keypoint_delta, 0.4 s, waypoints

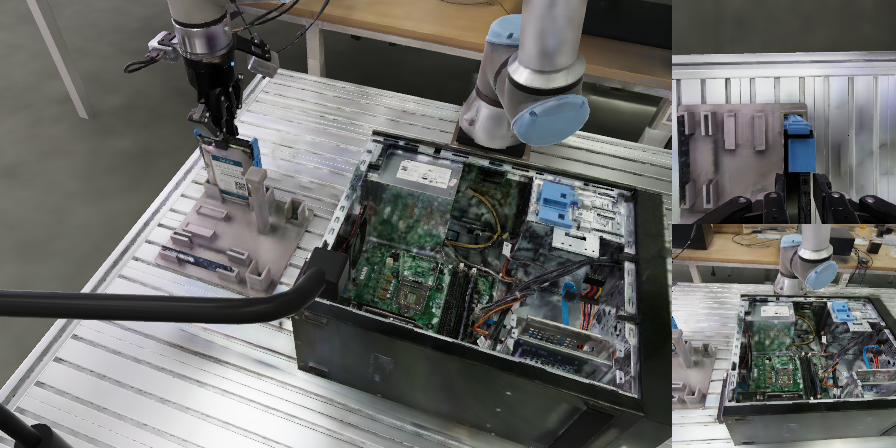R -184 562 678, 0 100 0, 35 0 94, 26. Camera 721, 0 76 65, 100 0 0

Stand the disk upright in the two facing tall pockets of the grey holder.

R501503500509501524490501475
